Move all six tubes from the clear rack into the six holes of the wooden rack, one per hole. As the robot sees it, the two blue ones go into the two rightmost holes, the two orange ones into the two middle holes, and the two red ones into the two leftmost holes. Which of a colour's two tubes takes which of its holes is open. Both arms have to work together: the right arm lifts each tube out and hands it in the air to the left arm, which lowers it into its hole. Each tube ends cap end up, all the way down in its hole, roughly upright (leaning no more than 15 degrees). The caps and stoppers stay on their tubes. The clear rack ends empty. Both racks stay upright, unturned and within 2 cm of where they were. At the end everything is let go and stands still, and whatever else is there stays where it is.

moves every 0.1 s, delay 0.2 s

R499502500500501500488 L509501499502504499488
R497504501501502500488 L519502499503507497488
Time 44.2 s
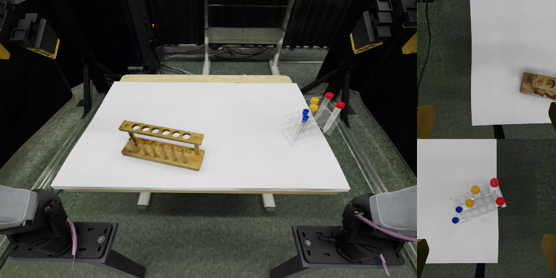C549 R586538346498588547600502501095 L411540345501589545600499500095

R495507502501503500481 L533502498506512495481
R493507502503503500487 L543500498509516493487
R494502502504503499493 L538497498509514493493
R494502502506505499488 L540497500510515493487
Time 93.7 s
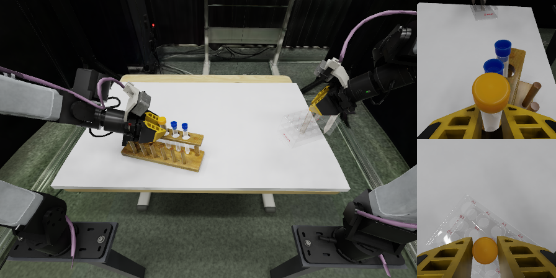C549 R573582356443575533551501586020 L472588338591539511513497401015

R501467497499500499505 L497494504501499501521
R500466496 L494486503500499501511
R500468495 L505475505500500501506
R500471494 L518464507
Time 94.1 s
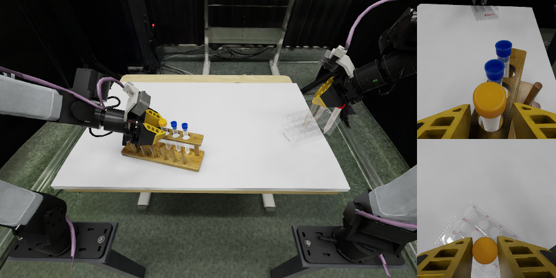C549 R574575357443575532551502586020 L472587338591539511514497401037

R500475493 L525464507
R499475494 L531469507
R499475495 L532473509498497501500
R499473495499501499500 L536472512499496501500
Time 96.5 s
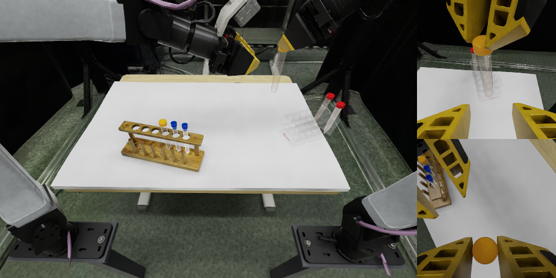C549 R537537351442576528548504588020 L528544348592537509511499401035

R504497503501503498500 L505501505499496502500
R505498503501503498500 L504503506499497502500
R504497503502502498500 L505501506500497501500
R504496503503502498500 L505499506
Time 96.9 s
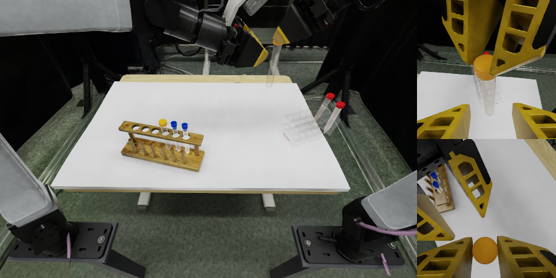C549 R535534350441576529547503588020 L530541348592538510511499401035

R503496503503501499500 L505499505
R502496502 L504498503
R501497501 L502498501
R501497501 L501498501
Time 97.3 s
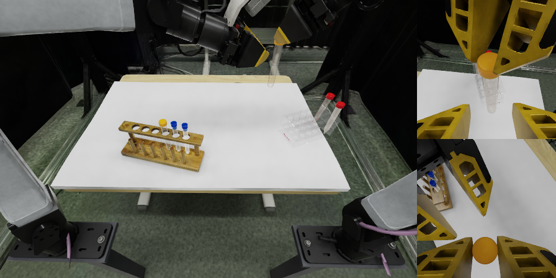C549 R535534351443577530548502588020 L531541349591539512513499401035

R501498501
R500498501
R500498500
R500498500
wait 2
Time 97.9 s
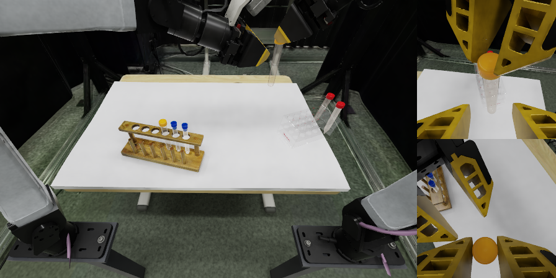C549 R535534351443576530549502587020 L531541349591539512514499401035

hold
hold
hold
hold
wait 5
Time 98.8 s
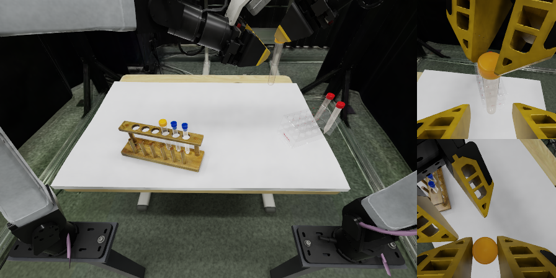C549 R535533351443576531548501588020 L531541349591538513514499401034

L504500500
L508501500499500499500
L515501501498500497500
L519503501497500496500
L519502502497500497500
L516500503498499498500
L510498502
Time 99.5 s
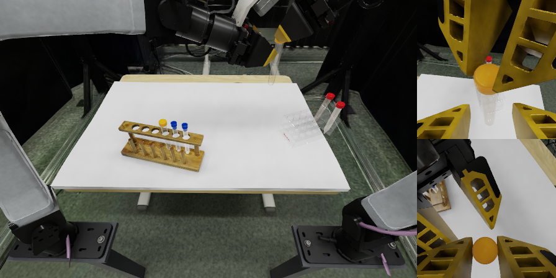C549 R535533351443576531548501588020 L536542349592536511513497401034

L504497502
L501499502500498499490
L500501503500498500490
L500501503500498500494
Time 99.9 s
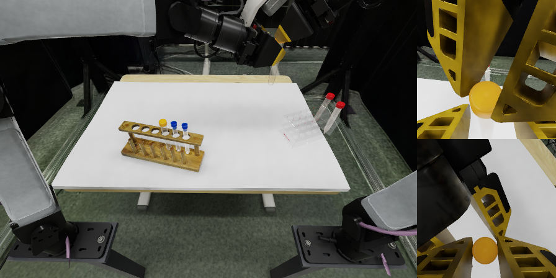C549 R535533351443576531548501588020 L539541349593535510512496401032

L499503502
L499502502
L499503501
L500503500500500501485
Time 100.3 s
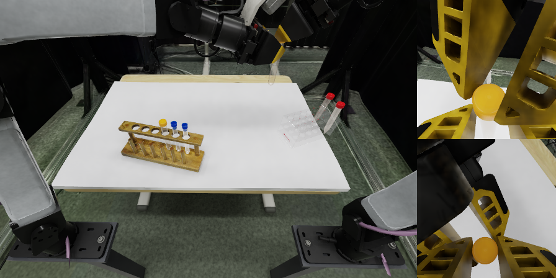C549 R535533351443576531548501588020 L539541350593534511513496401025

L500503500500500501485
L500503499499500501492
L500502499499500500495
L500502499499500500495
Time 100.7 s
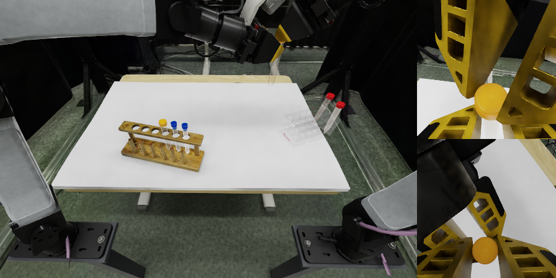C549 R535533351443576531548501587020 L539541350593534512514497401016

L500502499499500500495
R499500499499500500514 L500503499499500501504
R499499500499500500506 L500502499
R505498498 L500502500
R511498496
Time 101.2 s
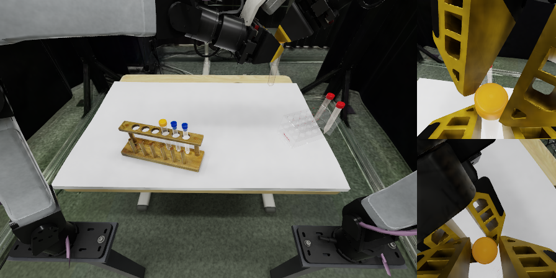C549 R536533351443576531549501587027 L539541350593535512514496401015

R522501496 L492501499
R532505497500501499500 L484502498
R539512498501501499508 L470503496
R541517498501501499508 L460496493
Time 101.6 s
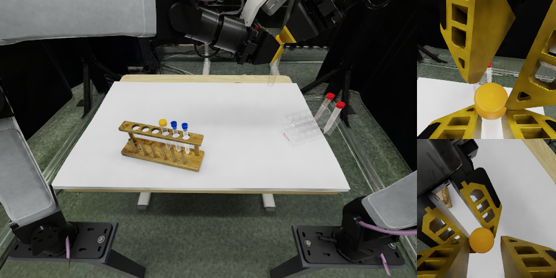C549 R539534351442576530549502587026 L539542350593536512514495401015

R530515497501499499505 L460481495504501496500
R526515498 L459475494507502495500
R525515499501497500500 L459479491507504495500
R527517499 L456488489505504497500
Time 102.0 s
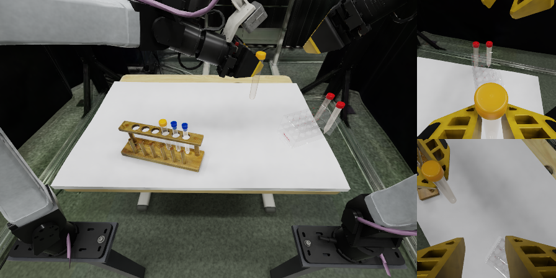C549 R553539351445577533553502584033 L529548349591540512517492402015

R529518501501499500500 L454492490504504498500
R528521501 L454493489504504498500
R526522502 L455495487504504498500
R527523504501498500500 L455498486504504499500
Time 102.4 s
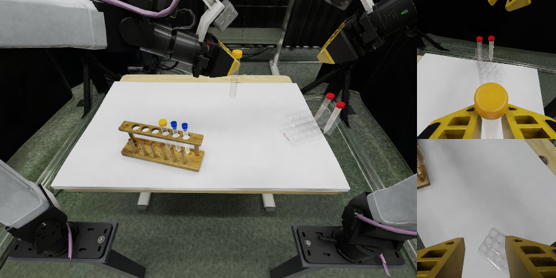C549 R562544352445576534554501584033 L516548349591538513517494402015

R527525506500499501500 L455500485503505499500
R527527507 L456501486503505499500
R528527507 L456503485502505499500
R528528507500499501500 L456505484502505499500
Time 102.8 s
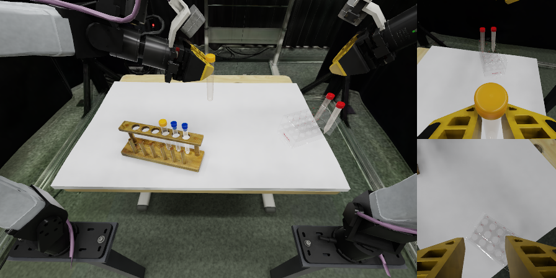C549 R572551352446576535555500583033 L502550347591538515518495402015

R527528506 L458505483502506499500
R526528505500499501500 L457506482502506500500
R526528506 L458506481502506500500
R524528505499499501500 L461507480501506499500
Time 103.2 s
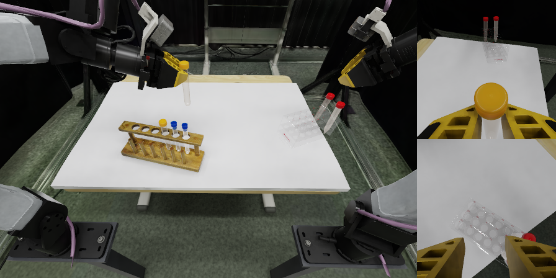C549 R581559353447576536557500582033 L488553347591539516519496402015

R517521504 L473504481501506499500
R513519503 L478503481500507498500
R510517502499500502500 L481501482501506498500
R510518501 L481501483500505498500
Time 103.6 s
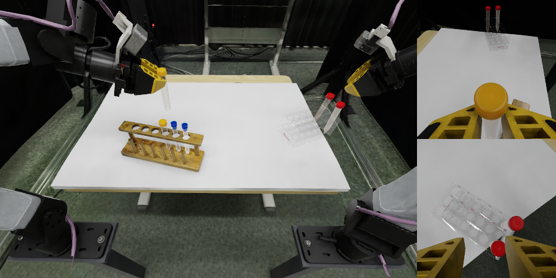C549 R589566355447576538557499582033 L476556346590540516518497402015

R509518500497500502500 L483500484500505498500
R508515501498500502500 L487499484500505497500
R506513500497500502500 L489497485500505497500
R505513499497500503500 L491497486500504497500
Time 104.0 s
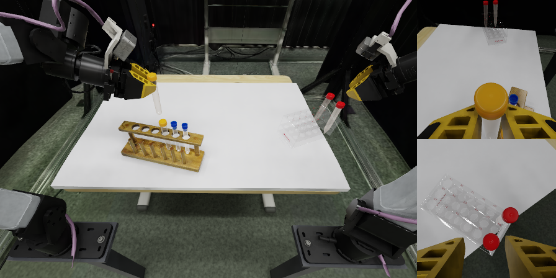C549 R592569356448576539557497582033 L470558344590541515517498401015

R505513499497500503500 L491497487499504497500
R505513499497500503500 L491497488499503497500
R504513499497500503500 L492497488499503497500
R502510499497500503500 L496495489499503496500
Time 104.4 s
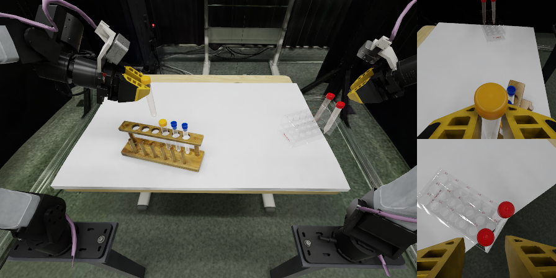C549 R594571356448576539557497582033 L467559343590541514516499401015

R500509499496500503500 L498494490498503496500
R499507498496500503500 L500494491498503496500
R499507498496500503500 L500494491498503496500
R499507498496500503500 L500494492498502496500
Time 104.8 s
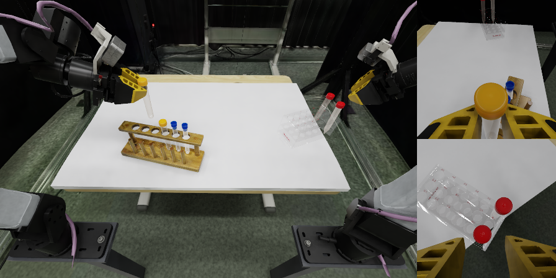C549 R595572356449576539557496582033 L465560343590541514515500401015

R499507498496500503500 L500493493498502496500
R499506498497500503500 L500494494498502497500
R499502498498500502500 L500495495
R499499498 L500496498
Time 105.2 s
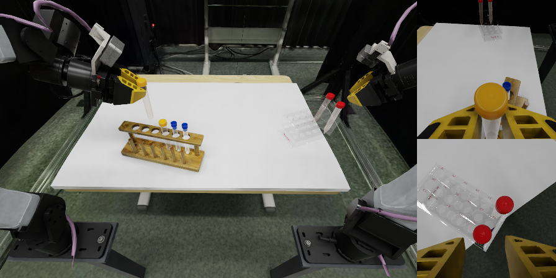C549 R596574356448576538557498582033 L465559341591540512514498401015

R499499498 L500496500
L500496502
L500498502
hold
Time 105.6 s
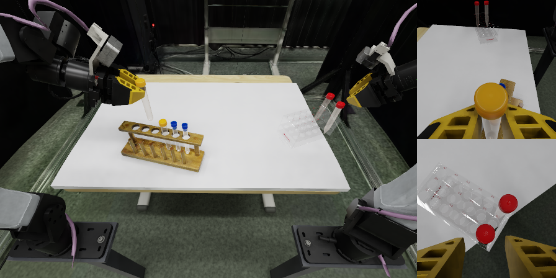C549 R595574356447576537557500582033 L465559340592538510513497401015

hold
hold
R497502503 L500508503502500499500
R495505505 L499515505504500498500
R493512506 L499526505503500498500
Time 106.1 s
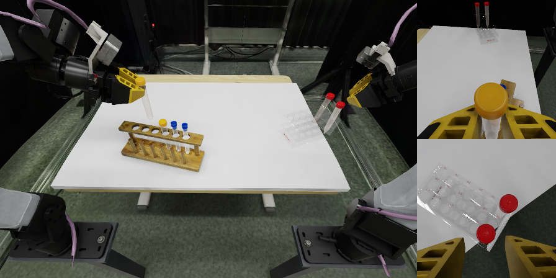C549 R595574356446576537557501582033 L466558340592538511513497401015

R491518507 L499536502
R492520507 L500534501
R495518507 L500529501
R499512507 L500525501
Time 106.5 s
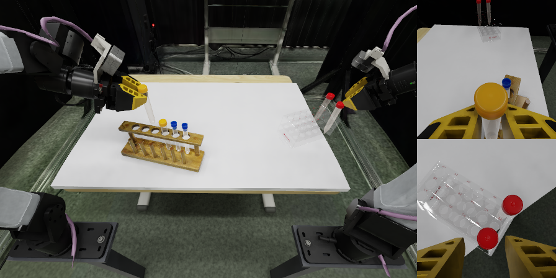C549 R594578356446576536557501582033 L465565341592537511513498401015

R500507505 L500526501
R499504505500500500495 L500530500
R498504503499500501495 L500532501
R498504503 L500532501
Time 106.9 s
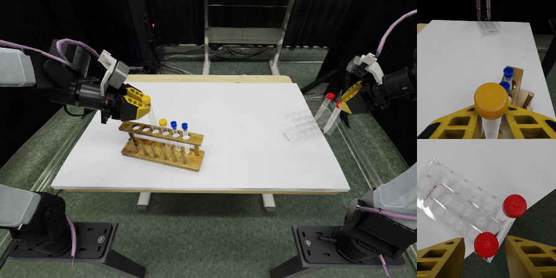C549 R593580357447576537557500582033 L465572341593536511513499401015

R498502503 L500532501
R498501503500500500486 L500531499
R499500502500500500486 L500531498501500501500
R499492500500500500492 L500522498
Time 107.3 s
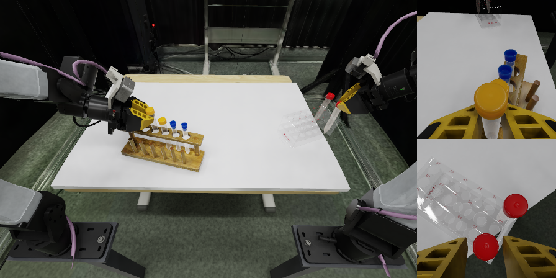C549 R593581357446576536557501582026 L465581341593536511513498401015

R498484498499500501495 L500513498
R498474498499500501495 L500508498
R497467497499500501495 L500507498
R496465496499500501505 L500506497500500501515
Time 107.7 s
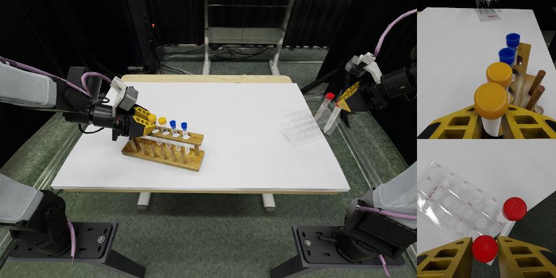C549 R593580358446576536557502582020 L465586342593536511512498401015

R496464494 L500506497500500501516
R495464493 L496499496499500501521
R495463493 L492492496499500501511
R493459493 L498479497498500501506
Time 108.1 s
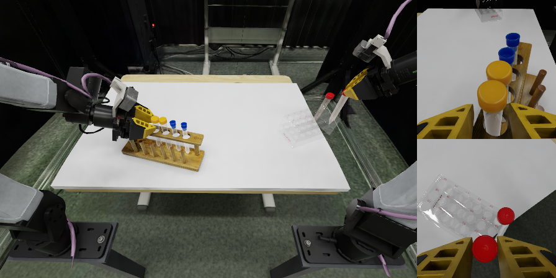C549 R593570359446576536557502582020 L465586342593536511512500401031

R491454494 L508464500
R479460493 L521456503
R467470492497500501500 L529458503
R461480490496501502500 L529466505497498501500
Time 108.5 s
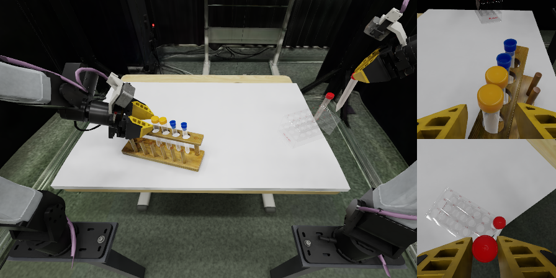C549 R592558359447576538557499582020 L465581341593536511512500401039

R459478489 L528471508497496502495
R460477488 L527470512499495502495
R460479489500503498500 L529468513500495501500
R473485493500503497500 L521472512501494501500
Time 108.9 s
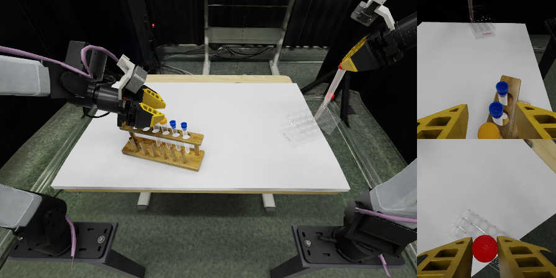C549 R579552358443575534555504584020 L475573340593536507508498400037

R475488494500503497500 L522472512502494500500
R475489495500504496500 L524471512502494501500
R468487494501503496500 L530467512503496500500
R474487495502503496500 L524470513503496500500
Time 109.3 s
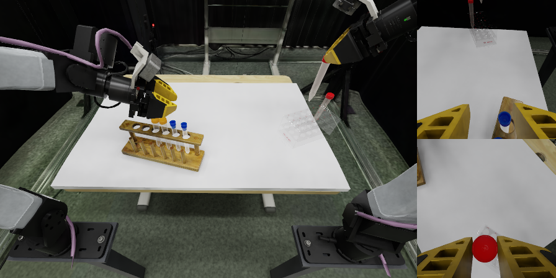C549 R567547356442575532554506584020 L483567342592538507510496401035

R476485495503504496500 L523474514502495500500
R476486497503505496500 L525478513500495501500
R470485497503504495500 L531475512500495501500
R476485498504504496500 L525477512501495500500
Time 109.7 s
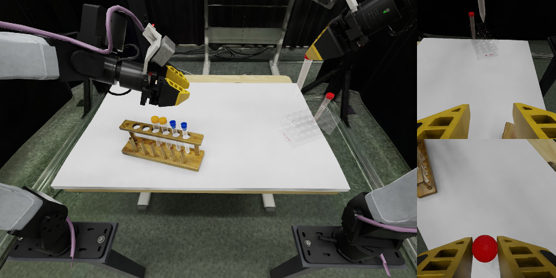C549 R555544354441575530552507585020 L491560343592537508509498400035

R478482500505505496500 L523476512501495500500
R477479502506505496500 L524476513500495501500
R470475502507504496500 L530472513501495501500
R476478502507504497500 L525477510500496501500
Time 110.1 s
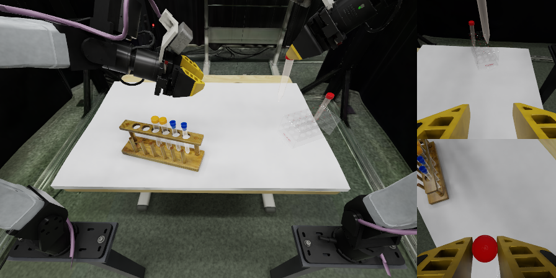C549 R543543352442577526551509586020 L500554344592537508509498400035

R479480504507505497500 L520480509500495501500
R482484506506505497500 L517483509499495501500
R481483507507504497500 L517482509499495501500
R481485508506504498500 L516482507499496501500
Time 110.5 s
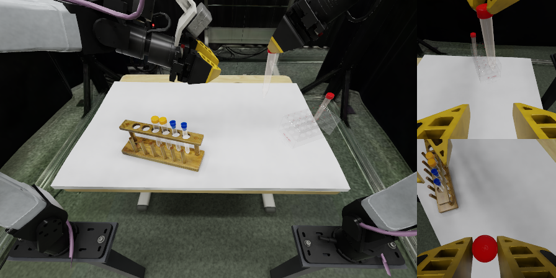C549 R532538349442577526549507587020 L508547346592537508509500400035

R488489509506505498500 L512485507500496501500
R492489510506504498500 L509487507500496501500
R494489510507503498500 L507489506500496501500
R495488510507503498500 L507489505500496500500
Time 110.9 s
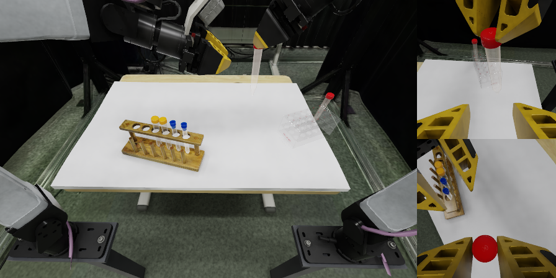C549 R524535348442577526549507587020 L512543347592538509510499400035

R496490509507502498500 L506489505500496500500
R496490509507502499500 L506489505500497500500
R496490508507502499500 L506488506500497500500
R495490508507502499500 L506488506501497500500
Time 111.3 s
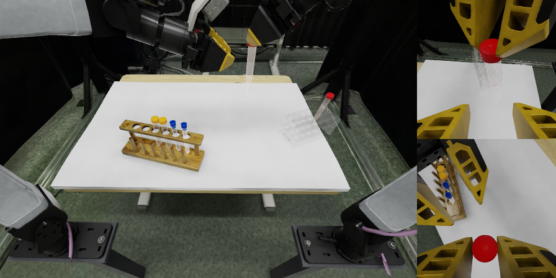C549 R521534348442577526548506588020 L514542347592538509511499401035

R497490509507502499500 L505490504500497500500
R500491511507503499500 L504492504500497500500
R503492512507503499500 L503493504500497500500
R504492511507503499500 L502494505501497500500
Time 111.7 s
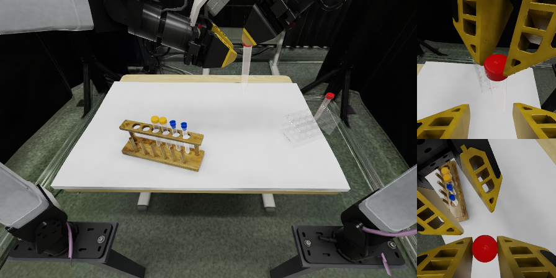C549 R519534347442577525547507588020 L515541347592538509511498401035

R503491511507503499500 L502493505501497500500
R503491511507503499500 L503493505501497500500
R503492510506503499500 L502494504
R502495507504502499500 L501497502
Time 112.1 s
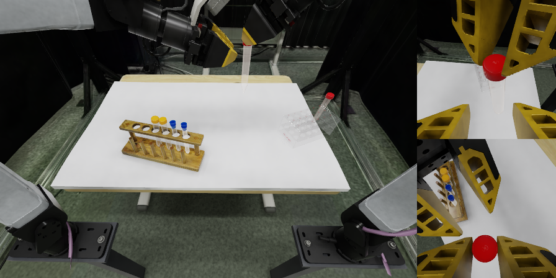C549 R519533348442577527548505588020 L515540348592538510511498401035

R502498504
R501499502
hold
hold
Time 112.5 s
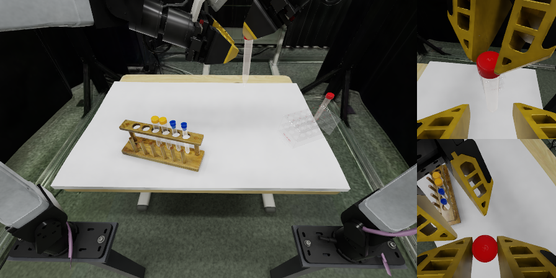C549 R520532350444576531549501587020 L515539349592539512513499401035

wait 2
L504500500
L508500501500501498500
L515501503500501496495
L520501505501501494495
L521499505501501494500
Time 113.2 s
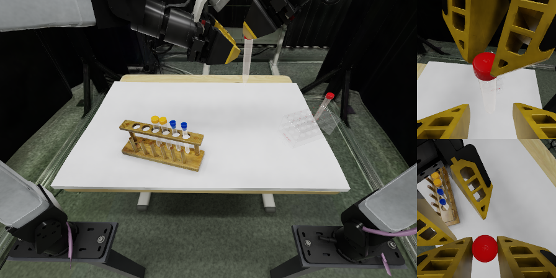C549 R520532350444576532549501587020 L517540348592539511513498401034

L519497505502500495500
L512494504502499496500
L506491504503499497500
L503491504503499497494
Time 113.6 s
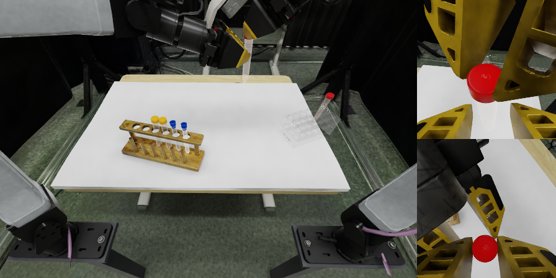C549 R520532350444576532549501587020 L522542349593536509512496401031

L501493504503499498494
L501495503502500498482
L501496503502500498484
R500500499500500500514 L501496502502500498491
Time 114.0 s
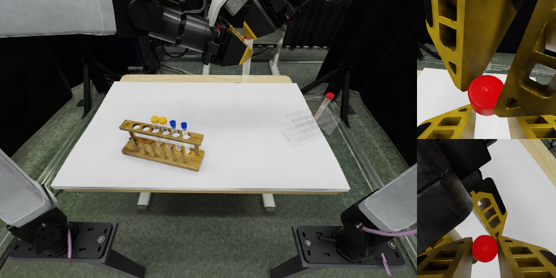C549 R520532350444576532549501587020 L523541349593535510512497401022

R500499500500500500506 L501496501502500498495
R508499499 L501496501501500498495
R515498498 L500499500500500500495
R528504499 L493502499499500501505
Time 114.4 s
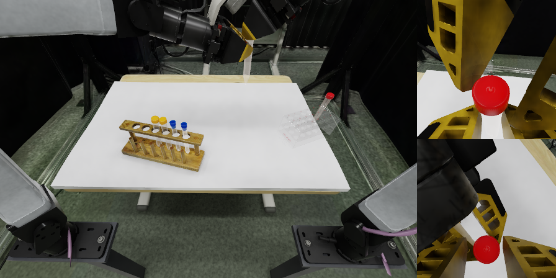C549 R520531350444576531549501587028 L524540350593534511513499401015

R537507499 L487502498
R537508499 L486503497
R545514503503503496508 L478505494
R543517503503502496508 L470505492
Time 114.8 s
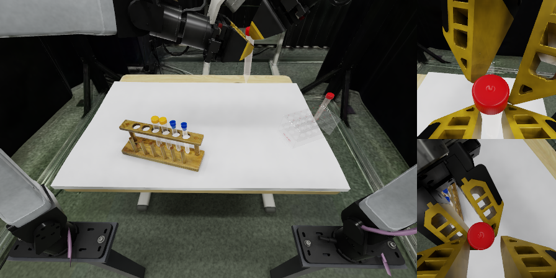C549 R525532350440575529548505587026 L524539350594533512513499401015

R538518500503499498505 L466504489
R535515502503497499500 L462502488500501501500
R534515502504496501500 L459504487
R531515502504495501500 L458507487500501502500
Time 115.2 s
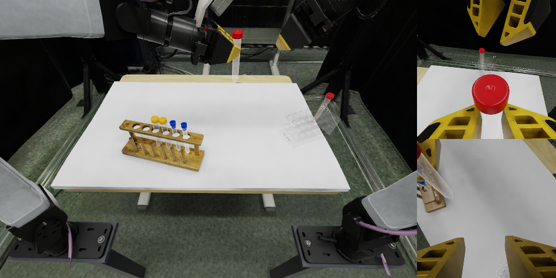C549 R540539354446578532555503583033 L516541351593534513514498401015

R530518501503495502500 L457510487
R529518502504495502500 L457512486499502503500
R528519504503496502500 L459514485498502503500
R529522505502496502500 L459515484498502503500
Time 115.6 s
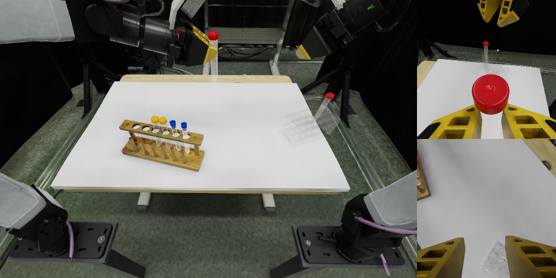C549 R553544357447578534556502582033 L504542351593533516517499401015

R529524507502496502500 L459516483498503502500
R528527507501496502500 L460517483498503502500
R528528506501496502500 L460517483498503502500
R528527506501496502500 L461518482498503502500
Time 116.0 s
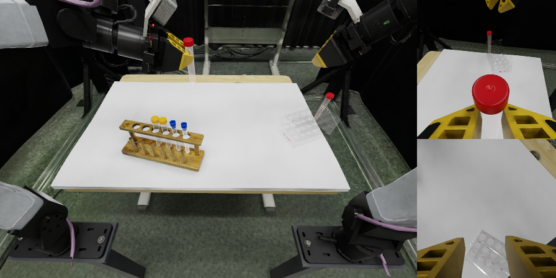C549 R565551359448577536558501582033 L491544350592535518519500402015

R527527506501496502500 L462518481497504502500
R527528506501496502500 L462519480497504501500
R526529506501496502500 L463519479497504501500
R524527505501497503500 L466519478496504501500
